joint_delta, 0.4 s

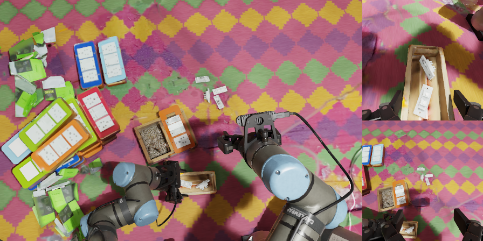R joints -43 -55 -109 -85 71 43, 379 -152 432, 49 0 -87, 0 -100 0, 87. L joints -76 -88 -146 -57 56 112, 287 9 44, -17 -63 -76, -99 9 14, 88. Camera 228 41 1315, 23 -4 -97, -16 -99 0

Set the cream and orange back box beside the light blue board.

L504499492510500505500
